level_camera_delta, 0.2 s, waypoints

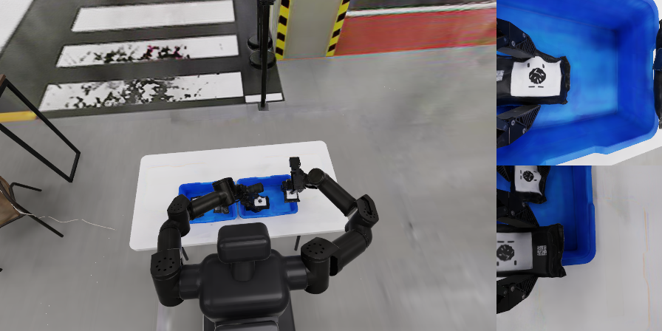R 210 1303 621, -1 96 26, 100 0 4, 65. L 43 1409 580, 52 85 4, 8 0 -100, 68. Camera 1422, -1 86 51, 100 1 0

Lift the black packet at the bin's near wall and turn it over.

R500500500500500500459 L502499500500500500459
